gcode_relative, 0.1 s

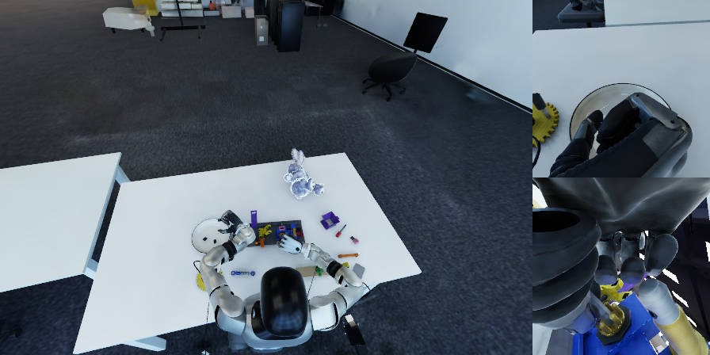R 335 -60 43, 70 28 -66, 7 -94 -34, 10, tips 8 -85 131, 7 -107 130, 13 -77 86, 27 -80 86, 39 -82 70. L 378 225 117, -10 90 -41, 99 10 -2, 43, tips 6 65 136, 2 121 135, 10 78 86, 25 81 82, 38 84 71. Camera -129 50 1011, 66 -4 -75, -4 -100 2

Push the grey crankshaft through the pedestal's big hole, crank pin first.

T1 G91 G1 X-0.7 Y0.1 Z0.5 A0.0 B0.0 C0.0 S0.0
T2 G91 G1 X0.0 Y0.0 Z0.0 A0.0 B0.0 C0.0 S45.3
